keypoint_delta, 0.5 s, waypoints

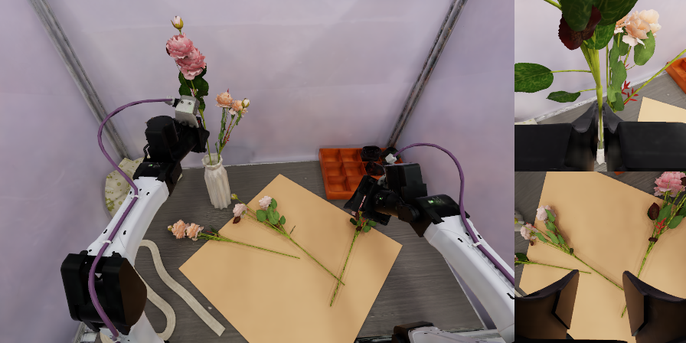R 268 609 418, -16 71 68, 89 40 -21, 56. L -171 465 606, 33 10 94, 94 1 -33, 5. Camera 831, -2 73 69, 100 3 0

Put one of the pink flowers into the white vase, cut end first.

R480548495549568439521530420 L491561515498493501507497498
